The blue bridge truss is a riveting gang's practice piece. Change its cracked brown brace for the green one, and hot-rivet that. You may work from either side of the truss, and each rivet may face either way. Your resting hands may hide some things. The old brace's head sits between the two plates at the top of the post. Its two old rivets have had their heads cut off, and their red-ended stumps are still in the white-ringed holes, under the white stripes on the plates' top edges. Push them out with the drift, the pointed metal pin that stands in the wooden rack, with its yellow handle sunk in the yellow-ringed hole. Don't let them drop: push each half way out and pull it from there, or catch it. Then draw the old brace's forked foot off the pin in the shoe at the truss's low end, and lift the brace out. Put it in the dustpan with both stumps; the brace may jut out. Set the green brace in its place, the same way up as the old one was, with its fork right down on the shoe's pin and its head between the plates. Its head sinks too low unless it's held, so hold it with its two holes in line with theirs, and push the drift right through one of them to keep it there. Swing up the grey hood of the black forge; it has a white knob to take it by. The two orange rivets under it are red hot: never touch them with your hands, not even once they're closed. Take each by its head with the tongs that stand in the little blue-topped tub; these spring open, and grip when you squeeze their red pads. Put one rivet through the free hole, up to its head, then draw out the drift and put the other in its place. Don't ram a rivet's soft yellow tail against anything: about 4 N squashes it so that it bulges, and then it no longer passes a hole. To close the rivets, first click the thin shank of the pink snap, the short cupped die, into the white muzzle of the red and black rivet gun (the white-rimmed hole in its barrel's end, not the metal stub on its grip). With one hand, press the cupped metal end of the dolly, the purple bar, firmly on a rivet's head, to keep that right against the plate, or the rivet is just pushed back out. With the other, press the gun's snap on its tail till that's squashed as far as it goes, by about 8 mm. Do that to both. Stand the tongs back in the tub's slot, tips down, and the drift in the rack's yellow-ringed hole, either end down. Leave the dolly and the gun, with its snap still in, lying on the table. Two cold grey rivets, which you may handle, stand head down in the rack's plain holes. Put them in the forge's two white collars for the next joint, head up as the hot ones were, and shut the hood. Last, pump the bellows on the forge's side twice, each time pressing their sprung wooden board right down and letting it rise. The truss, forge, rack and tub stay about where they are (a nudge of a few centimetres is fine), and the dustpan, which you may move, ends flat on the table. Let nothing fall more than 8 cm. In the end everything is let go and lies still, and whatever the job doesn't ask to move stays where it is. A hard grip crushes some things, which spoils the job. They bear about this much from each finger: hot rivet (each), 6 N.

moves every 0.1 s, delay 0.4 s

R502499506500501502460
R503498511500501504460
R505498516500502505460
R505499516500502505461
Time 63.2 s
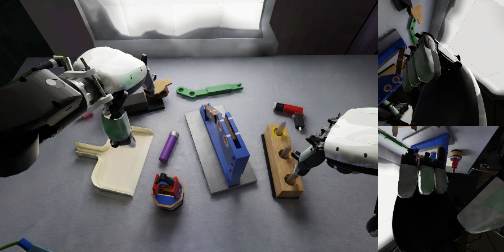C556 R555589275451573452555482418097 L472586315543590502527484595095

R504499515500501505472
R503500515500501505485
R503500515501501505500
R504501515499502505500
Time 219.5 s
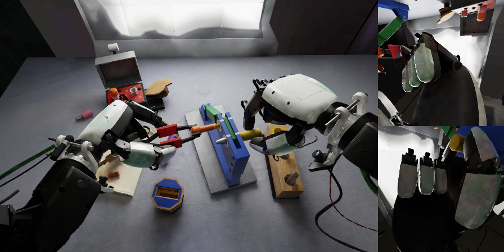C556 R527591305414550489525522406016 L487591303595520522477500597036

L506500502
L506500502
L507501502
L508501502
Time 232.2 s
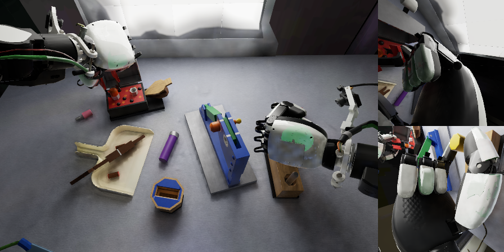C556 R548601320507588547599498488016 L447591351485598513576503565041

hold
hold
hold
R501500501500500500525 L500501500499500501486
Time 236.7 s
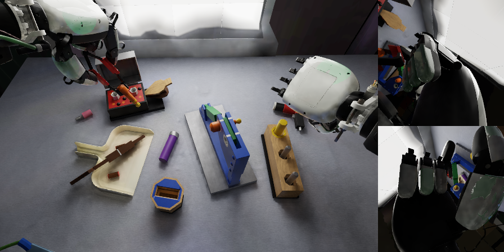C556 R556593322478597513565524428035 L454574335534594492561485578036

R502501506496508507500 L504494487495498490500
R502502505497507505500 L502495490496498492500
R501501505498506505500 L502495490496498493500
R501502505497507506500 L503494489496498492500
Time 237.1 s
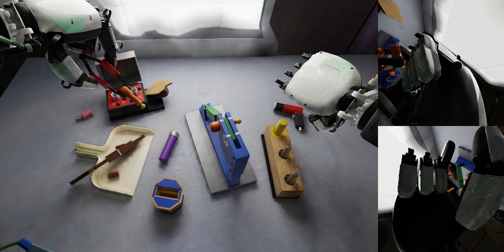C556 R558594323472595510554525420035 L456572331547588488555482581036

R502503506496508506500 L505493487496498490500
R502502506497507505500 L504494488497499492500
R501502506497507505500 L503494488497499492500
R501503506497507505500 L504492488497499492500
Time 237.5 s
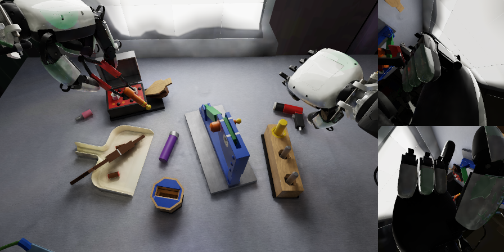C556 R559595325465593509544524414035 L458569327557581484551480584036

R501503507497507506500 L504492487496499491500
R501503507497507506500 L505491488496499491500
R501501505499505503500 L502495492498499495500
R500502505499505503500 L502495492498499495500
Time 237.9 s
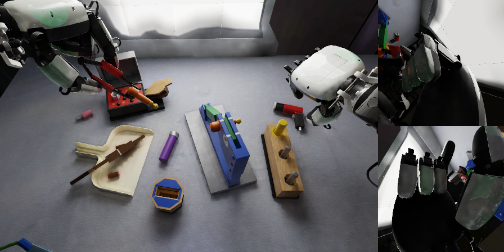C556 R560596327459591509532523408035 L460567323567572482547478585036

R500503505497506504500 L504492491497500493500
R501503507497507505500 L506491489497500491500
R501503508498507505500 L506490489498499491500
R500503506498505504500 L504494490498500494500
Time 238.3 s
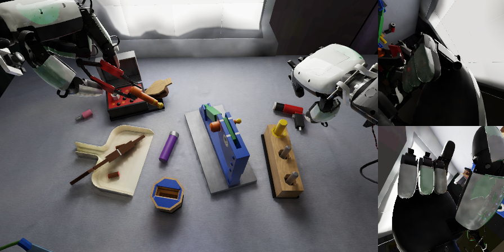C556 R561597329455589509523522405035 L462564319574565480544477587036

R500503505498505504500 L504493491498500494500
R500504506498506504500 L505491492499500493500
R501504507497507504500 L506489490499500492500
R500504508497507505500 L506490489498500492500
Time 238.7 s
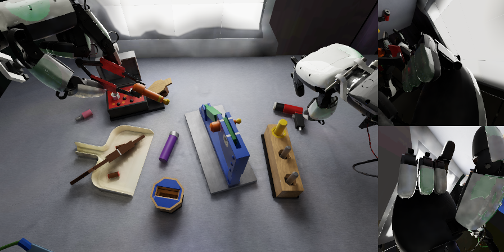C556 R562599331450586510513519403035 L465560316581555479541475588036

R500503507498506504500 L505491491498500493500
R500504507498505504500 L505491492499500493500
R499505507498506504500 L507490491500499491500
R500506508498507504500 L508490490500499491500
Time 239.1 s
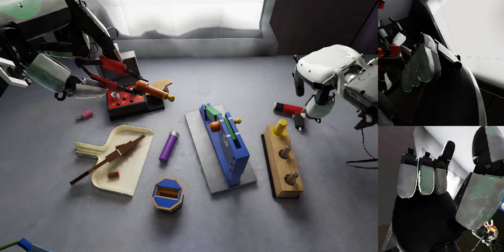C556 R563601333447584511504516401035 L467557313586547478538472588036

R499506507497507505500 L508491489499500492500
R500505506498506504500 L507493491499500493500
R500505508498507504500 L507493492501499492500
R500508509497508504500 L509493492501498491500
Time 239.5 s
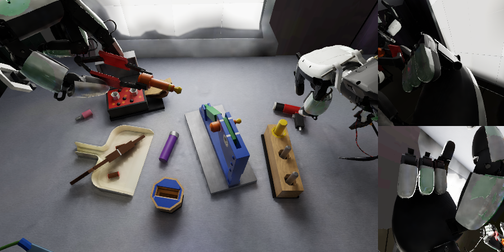C556 R563602335444582513496513401035 L469553311590538479534469589036

R499509510496509505500 L512493490500498489500
R499507508497508504500 L511495491500499491500
R498507508498507504500 L511503492499497492500
R498509508497508504500 L511509494499494492500
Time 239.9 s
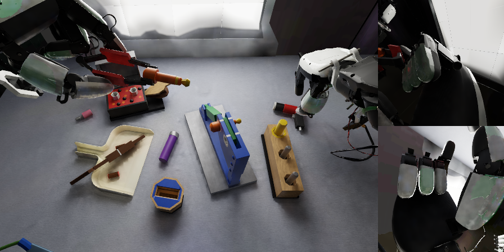C556 R564605337440578516485508402035 L472550308594527481528465589036

R499510509497509505500 L514513493498493491500
R498506507498506503500 L513516492496495494500
R498502503 L510517493495496496500
R498500501 L507517495495495497500
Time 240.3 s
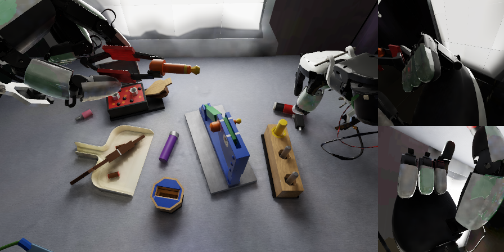C556 R564608340438576519475503403035 L475547306597517485520461590036

L505516496496494497500
L506517496496495498500
L506515496496496498500
L505514496496497498500
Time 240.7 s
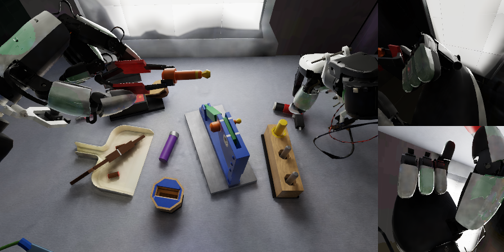C556 R564610342436574521467499406035 L478553305599509495508463592036

L504515495496497499500
L503516496495496500500
L503516495495496500500
L503516495495496499500
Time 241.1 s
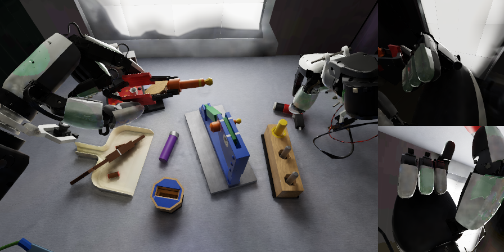C556 R564610342436574522467499406035 L479558304600508502501466594036

L503516495495496499500
L503515496495497500500
L503514495495498500500
L502514494495497500500
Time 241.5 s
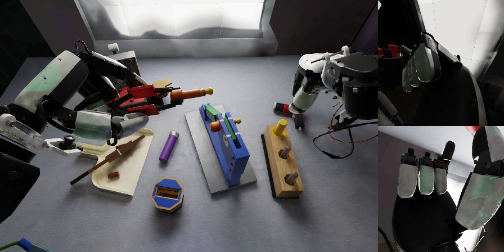C556 R564610342436574522467499406035 L479564303599509508495471596036

L502516493495497500500
L502516493495497500500
L502516493495497500500
L502515494495497500500
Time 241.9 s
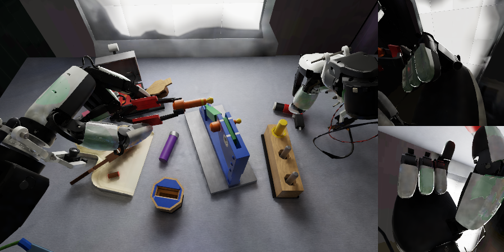C556 R564610342436574522467499406035 L480570302599510512491477597036

L503515493494498501500
L503510495496499500500
L502510495496499500500
L501512494496498500500
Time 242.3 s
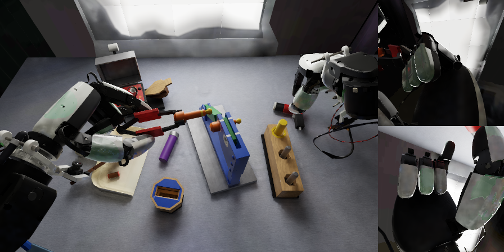C556 R564610342436574522467499406035 L480575300598512515487483598036

L501514492495497501500
L502514492495498501500
L503512493495498500500
L502511494496498500500
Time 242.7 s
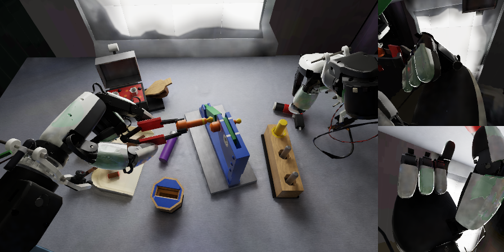C556 R564610342436574522467499406035 L480580298598514517485487598035

L502510493496499500500
L502509494496499500500
L501509495497499501500
L501506496
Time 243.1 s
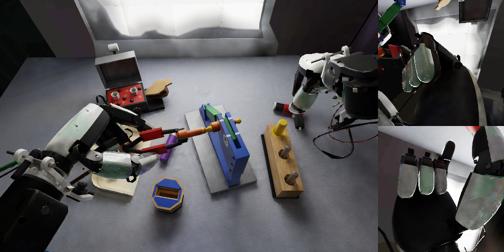C556 R564610342436574522467499406035 L480584296597516519482493598035

L502505497498499500500
L502505498
L503505497498499499500
L503505497497499500500
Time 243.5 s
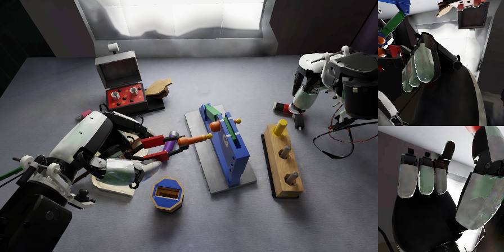C556 R564610342436574522467499406035 L481587295596518520481496598035

L502505497
L503504497
L503504498498499499500
L504503499
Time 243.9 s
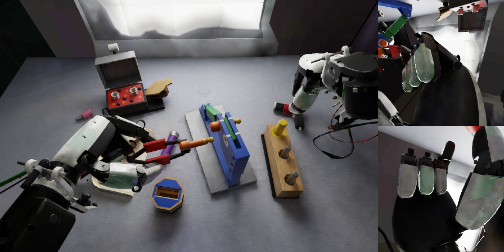C556 R564610342436574522467499406035 L481589294596519520480498598035

L505501500
L507499500
L507499501
L507500501
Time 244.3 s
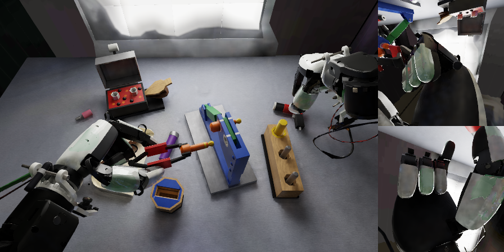C556 R564610342436574522467499406035 L481591293596520521479501598035

L507500501
L505499501
L503499500
hold
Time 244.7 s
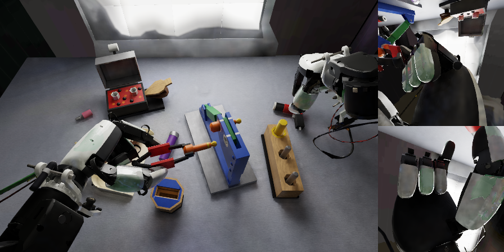C556 R564610342436574522467499406035 L483591293596520521478501598035

hold
hold
L502499502
L504499503501501499500
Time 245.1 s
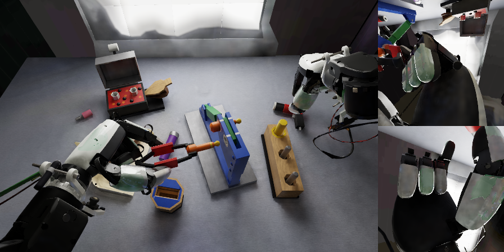C556 R564610342436574522467499406035 L484592293596520521479501598035

L506498503
L507499502500501498500
L505499502
L504500502
L503501502
L503500502
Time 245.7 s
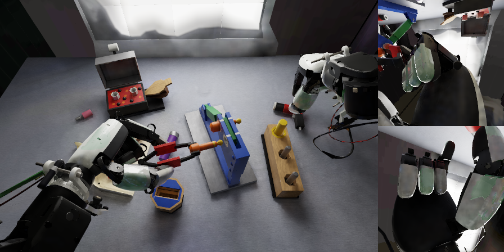C556 R564610342436574522467499406035 L486591294596519520479501598035

L502500501
L503500501
L504500502
L505500502
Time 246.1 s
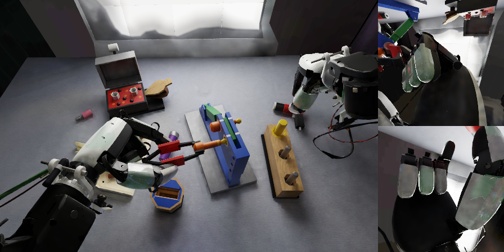C556 R564610342436574522467499406036 L487591294596518520480501598035

L506500502
L506500502
L506499502
L506499502
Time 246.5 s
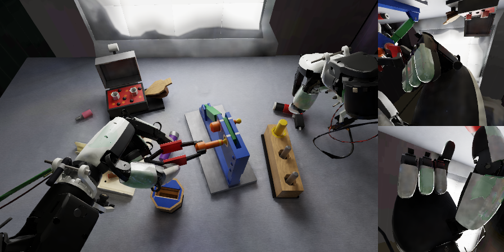C556 R564610342436574522467499406036 L489591294596518520480501598035

L506500502
L506500502
L507499502
L507499502
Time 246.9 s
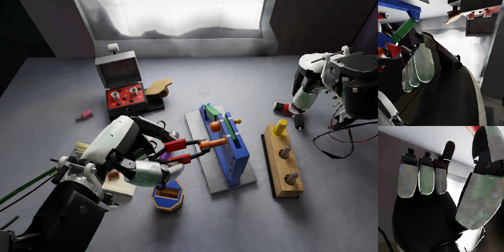C556 R564610342436574522467499406036 L490591295596518520480501598035

L508499502
L508500502
L508500502
L508500502
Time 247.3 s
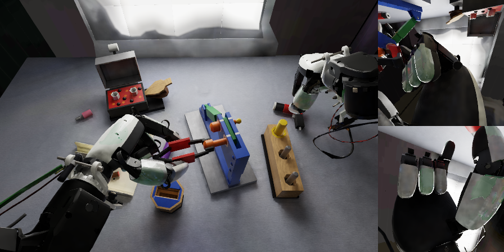C556 R564610342436574522467499406036 L492591295596519520480501598035

L508499502
L508499503
L508499502
L508499502
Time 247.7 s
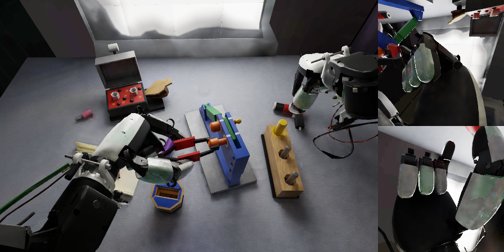C556 R564610342436574522467499406036 L495591296596519520480501598035

L506500502
L503500501
hold
hold
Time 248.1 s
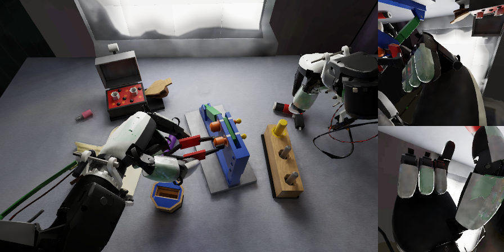C556 R564610342436574522467499406036 L497591297596519520480502598035

hold
L501500501500500500514
L501500501500500500514
L501499500501500500508
L500500500500500500506
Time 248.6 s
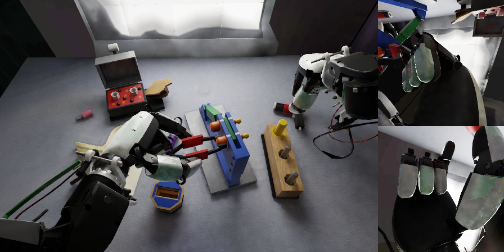C556 R564610342436574522467499406036 L498591297596518520480502598035

L499501500500500501505
hold
hold
hold
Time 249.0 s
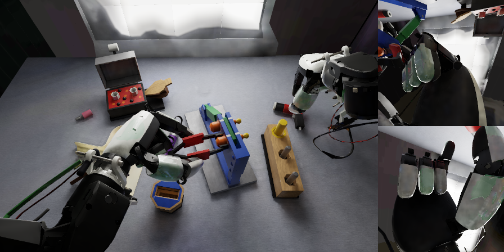C556 R564610342436574522467499406036 L498591297596518520479502598039

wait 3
L493499498
L487499496
L479499496
L475500495501501501500
L478498500504504504500
L482497506506507508500
L486494508508510509500
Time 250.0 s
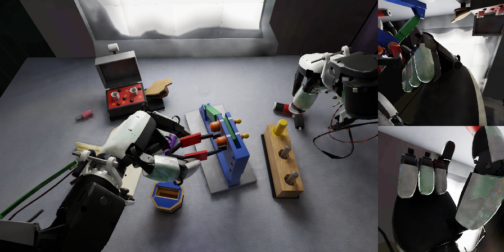C556 R564610342436574522467499406036 L497590297597517520480501598040

L487492508509512510500
L488493505508512512500
L488495504508512512500
L490495501508512512500
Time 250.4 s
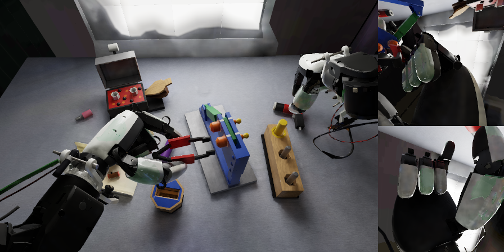C556 R564610342436574522467499406036 L492589295597519514487497599040

L490497500508512512500
L491498498507512513500
L492499497507512513500
L493500496508512513500
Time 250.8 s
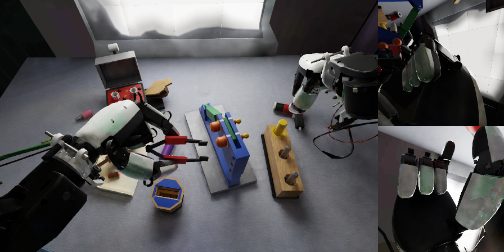C556 R564610342436574522467499406036 L489587295594534497509484598040

L493500496508512512500
L494501495507511512500
L494501495508511512500
L495500494508512512500
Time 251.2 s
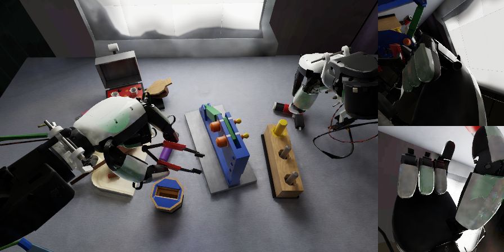C556 R564610342436574522467499406036 L487588293585550484531478593041

L496500494508512512500
L496500496509511511500
L497500495509511511500
L498501495509511511500
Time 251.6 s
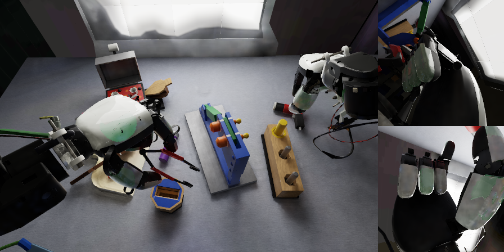C556 R564610342436574522467499406036 L485589290572565476550475583041

L498500495510512510500
L499499496510512510500
L499499497510511510500
L500498498511511509500
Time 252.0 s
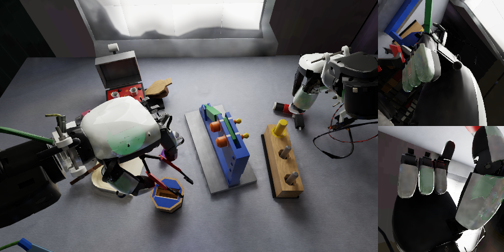C556 R564610342436574522467499406036 L484590288556579474567476570041

L501498498511512508500
L502497499511512508500
L502497500511512508500
L503496500511512507500
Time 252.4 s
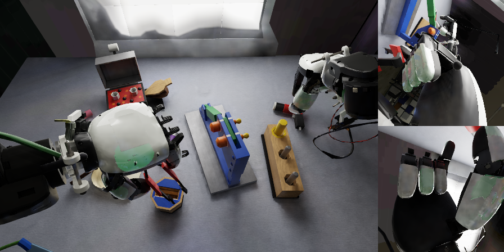C556 R564610342436574522467499406036 L483590286539589478582478553041

L504496500511512507500
L505496500512512507500
L506496500512512506500
L506496499511513506500
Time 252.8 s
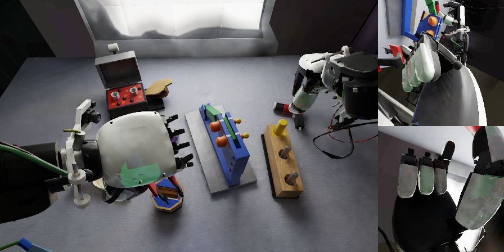C556 R564610342436574522467499406036 L484590285525596487592481534041

L506496500511513506500
L505497501511513506500
L504498501510513507500
L502500500509514508500
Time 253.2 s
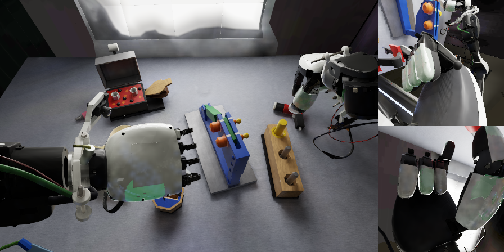C556 R564610342436574522467499406036 L485589285515599498597486517041

L501501501508514508500
L501504501505509505500
L501505502502503502500
L500508501500501501500
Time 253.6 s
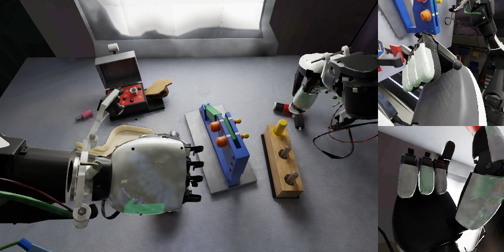C556 R564610342436574522467499406036 L485589285503599512600497495041

L500509500
L499510499500501501500
L499507499
L499505499
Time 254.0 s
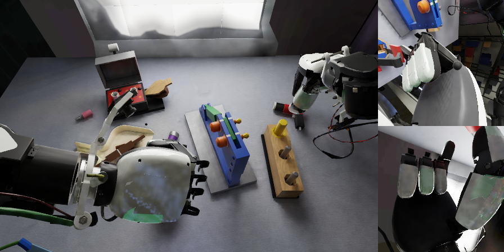C556 R564610342436574522467499406036 L486590285499598519599504484041

L500502500
hold
hold
hold
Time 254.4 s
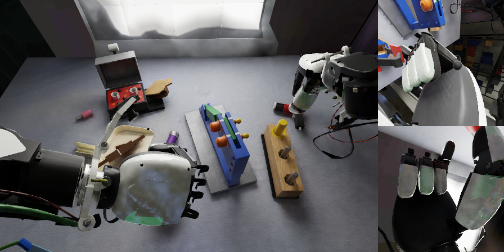C556 R564610342436574522467499406036 L486592285499598519598505483041

L499504500500500501494
L499507500500501501494
L499507500
L499507499
L500508499
L500508499
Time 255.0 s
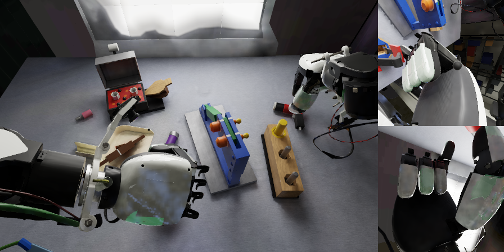C556 R564610342436574522467499406036 L486593285498598519598505483041

L500508499
L500508499
L499508499
L500508499
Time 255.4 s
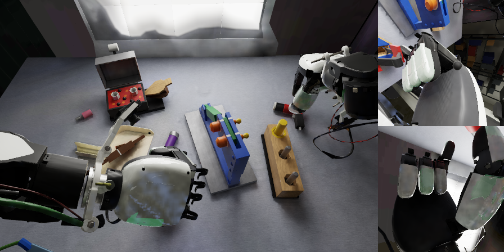C556 R564610342436574522467499406036 L485596285498598520598506482040

L500509499
L500508499
L500508498
L500508499
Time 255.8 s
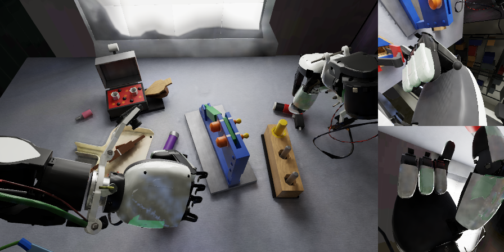C556 R564610342436574522467499406036 L485598285498598520598505482040

L500508499
L500508499
L500508499
L500507499
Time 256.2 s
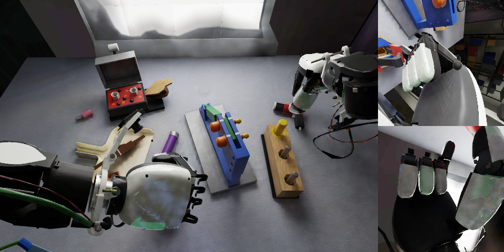C556 R564610342436574522467499406036 L485601285498598520598505482040

L500505499
L500502499
hold
hold
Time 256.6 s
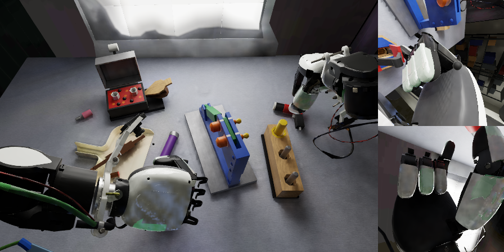C556 R564610342436574522467499406036 L485603285498598520598505482040

hold
L500501500500500501524
L500501500500500501524
L500500500500500500518
L500499500500500500511
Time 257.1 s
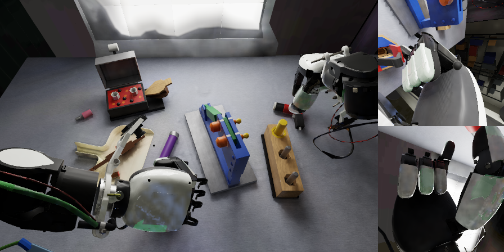C556 R564610342436574522467499406036 L485604285498598519598505482040

L500500500500500500508
L500500500500500500506
L500500500500500500505
L500499500500500500505
